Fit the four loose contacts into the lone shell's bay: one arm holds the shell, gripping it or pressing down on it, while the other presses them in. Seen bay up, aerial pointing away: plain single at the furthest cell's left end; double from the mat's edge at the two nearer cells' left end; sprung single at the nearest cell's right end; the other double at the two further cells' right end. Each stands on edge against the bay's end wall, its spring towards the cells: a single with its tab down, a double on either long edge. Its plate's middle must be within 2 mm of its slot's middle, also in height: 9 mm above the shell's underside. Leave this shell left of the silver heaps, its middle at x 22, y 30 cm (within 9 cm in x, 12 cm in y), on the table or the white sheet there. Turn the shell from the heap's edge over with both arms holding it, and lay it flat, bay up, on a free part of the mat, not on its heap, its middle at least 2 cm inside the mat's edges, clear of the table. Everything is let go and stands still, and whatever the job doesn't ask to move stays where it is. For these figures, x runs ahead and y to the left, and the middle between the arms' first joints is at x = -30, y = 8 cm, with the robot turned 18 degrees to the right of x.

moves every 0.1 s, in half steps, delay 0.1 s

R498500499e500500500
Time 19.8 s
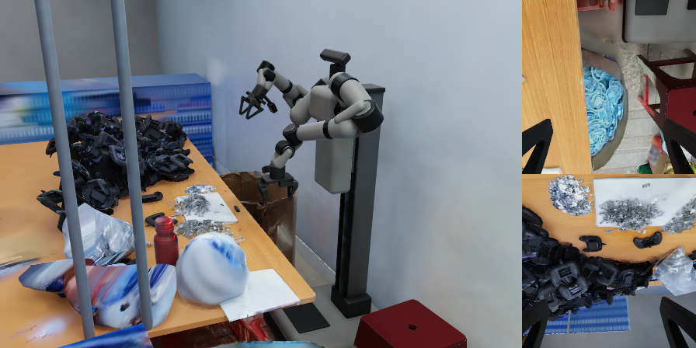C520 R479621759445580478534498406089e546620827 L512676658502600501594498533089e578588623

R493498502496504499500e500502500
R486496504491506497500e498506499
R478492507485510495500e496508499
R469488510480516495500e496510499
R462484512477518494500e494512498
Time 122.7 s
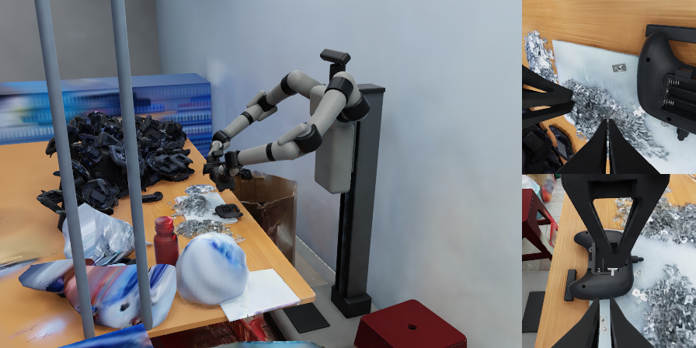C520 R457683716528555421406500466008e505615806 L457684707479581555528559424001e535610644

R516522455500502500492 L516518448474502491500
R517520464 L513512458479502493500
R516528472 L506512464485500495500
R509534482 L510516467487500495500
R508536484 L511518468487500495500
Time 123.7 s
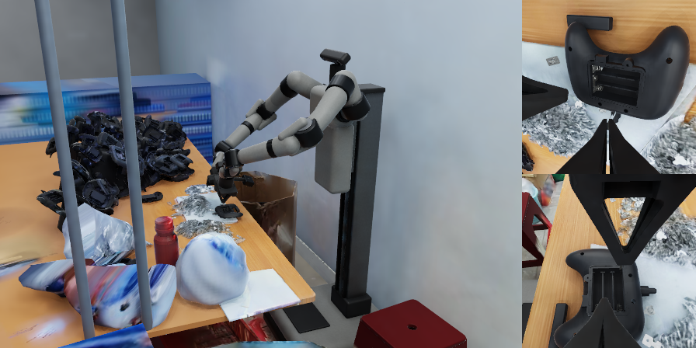C520 R461691704528553420406499466000e504623800 L460690693485592536532539414001e535606643

R503520497 L505514498
R503518497 L504512499
R501518498 L503508503
R501516496 L503508503
R503512497 L503506503
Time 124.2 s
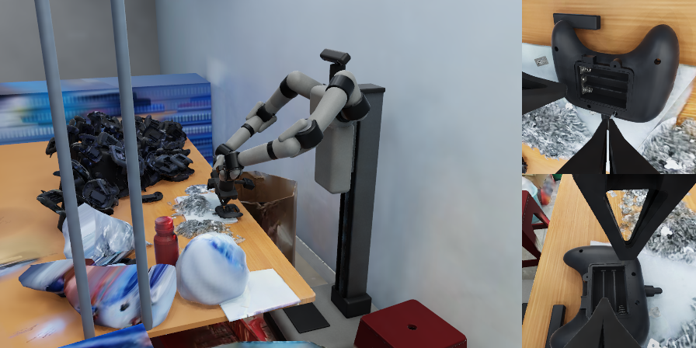C520 R462694703529554421406500466000e504625799 L460693692485592536532539414001e535607643

R502510501 L502504505
R499508502 L502502505
R499508502 L502500505
R499508502 L500500506
R502508501 L501500504
R502506501 L502500505
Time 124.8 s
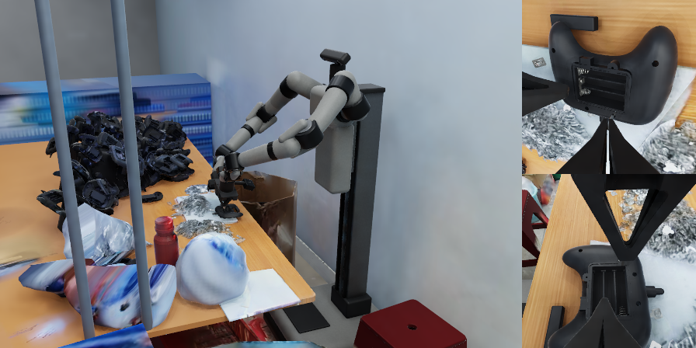C520 R462695703528554421406500466000e504625798 L461694692485592536532539413001e535607643

hold
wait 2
R496506499
R493508495
R496508494
R498504495
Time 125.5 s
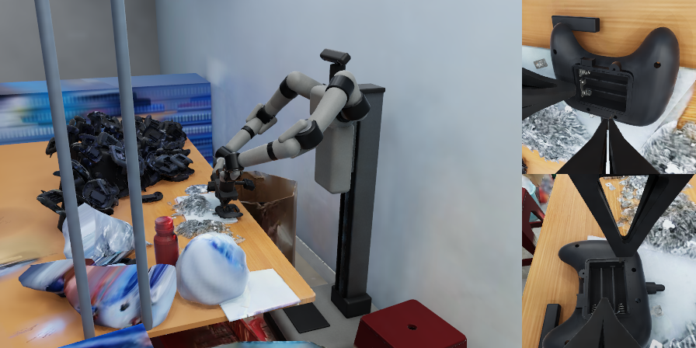C520 R462697702528554421406500467000e504626797 L461694692485592536532539414001e535607643

R501506498
R502508501
R502508501
hold
hold
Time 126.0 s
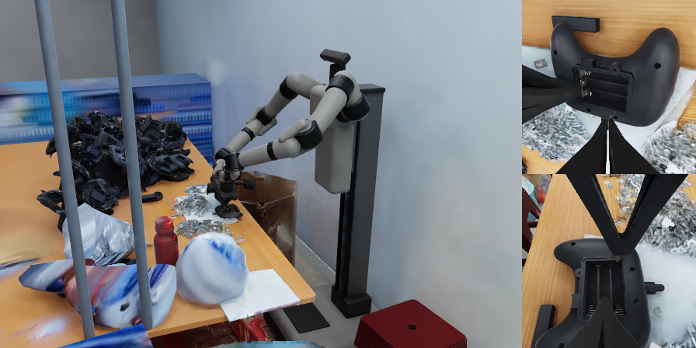C520 R461698702528554421406499467000e504628796 L461694692485592536532539414001e535607643

R501504503
R501504503
hold
hold
hold
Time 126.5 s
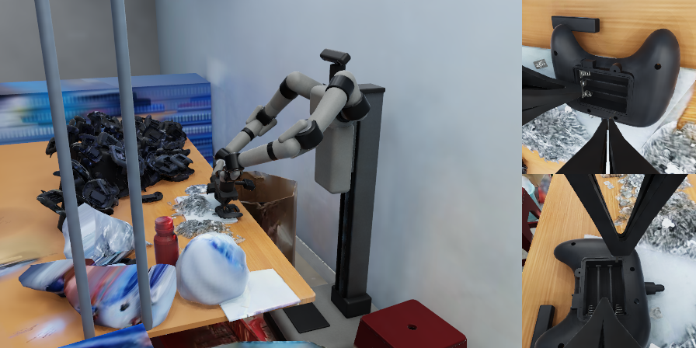C520 R461698701528554420406499466000e504628796 L461694692485592536532539414001e535607643

hold
hold
R502504501
R501504503
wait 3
L501506498
L501512496
L502514494
L500512494
L497510497
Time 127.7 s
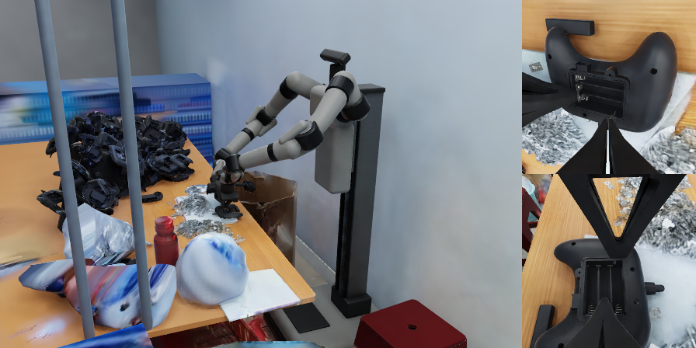C520 R461698701528554420406499466000e504628796 L461696691485592536531539413001e535608643

L497508501
L497510501
L496506499
hold
L496498501
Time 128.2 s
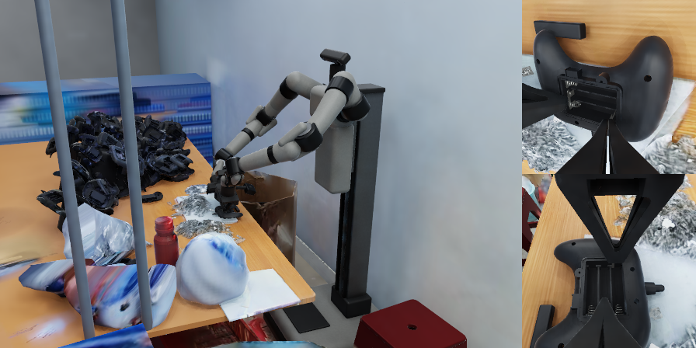C520 R461698701528554420406499466000e504628796 L462698691486592536531539413001e535610644

L496498501
L496498499
hold
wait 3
L498504499
L499508497
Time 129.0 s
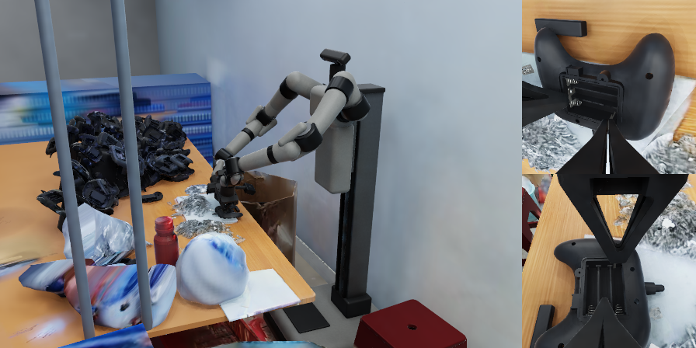C520 R461698701528554420406499466000e504628796 L461698691486592536531539413001e535610644

L500508500
L500504500
L499500497
L499500496
L500500494
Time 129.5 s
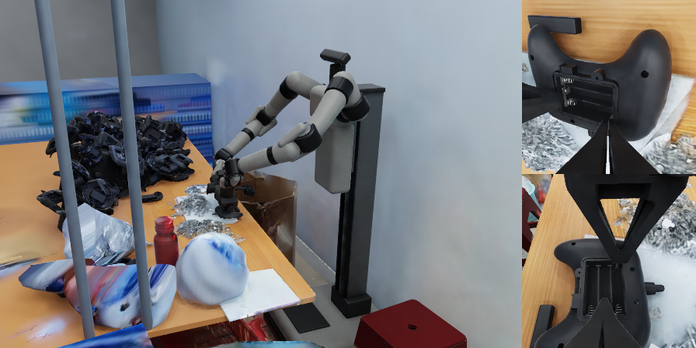C520 R461698701528554420406499466000e504628796 L461699691486592536531539413001e535610644

L499500496
hold
hold
hold
L501500496
L501500496
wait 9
L501500498498500499506
L501500498498500499506
L501500498500500500506
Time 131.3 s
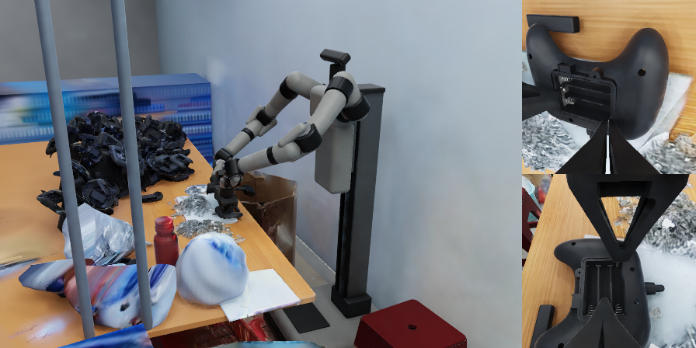C520 R461698701528554420406499466000e504628796 L461699690486592536531539413002e535610644

hold
hold
hold
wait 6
L499492502
L499482502496500499500
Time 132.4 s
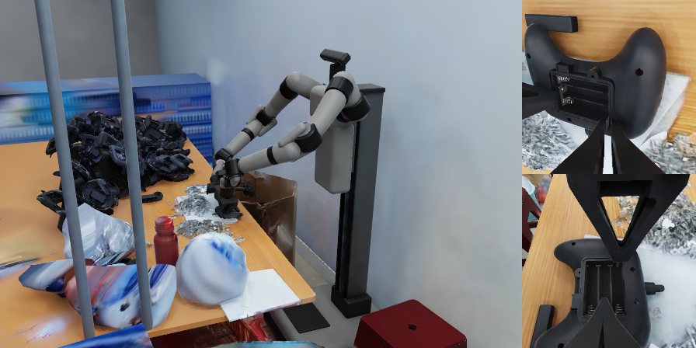C520 R461698701528554420406499466000e504628796 L461699690486592536531539413005e534610644

L501486504483500494500
L499490508474502491500
L498492516470502489500
L498492525470502489500
L497492520470502489500
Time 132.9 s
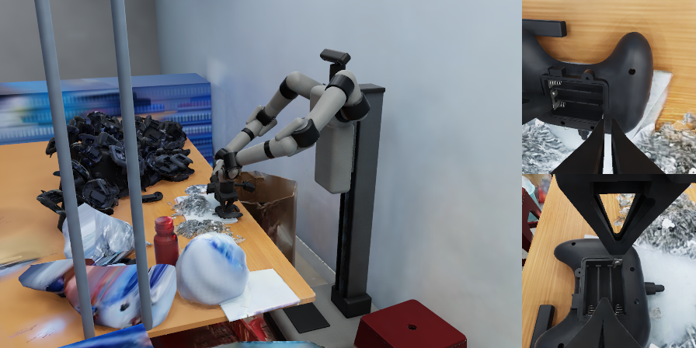C520 R461698701528554420406499466000e504628796 L462698689493598517534519408005e532607647

L498494518470502489500
L499496515470500489494
L500496517470500489494
L499500515483502494500
L498504512
